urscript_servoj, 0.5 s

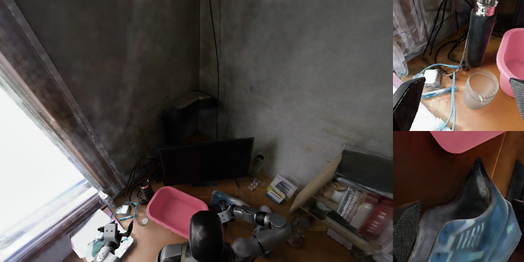R joints -87 -86 108 -31 17 2 12, 239 -96 95, 32 56 -77, 77 31 55, 82. L joints 28 43 85 -19 -30 55 -70, 146 394 219, 91 -4 -41, -3 -100 2, 82. Camera -114 37 1110, 70 0 -71, 0 -100 0
servoj([-1.5110, -1.5060, 1.8884, -0.5486, 0.2919, 0.0394, 0.2126]) # right
rq_move(0) # right
servoj([0.4857, 0.7496, 1.4814, -0.3249, -0.5265, 0.9649, -1.2200]) # left
rq_move(0) # left

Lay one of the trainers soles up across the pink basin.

servoj([-1.6608, -1.4855, 1.8106, -0.2729, 0.7263, 0.0647, 0.7101]) # right
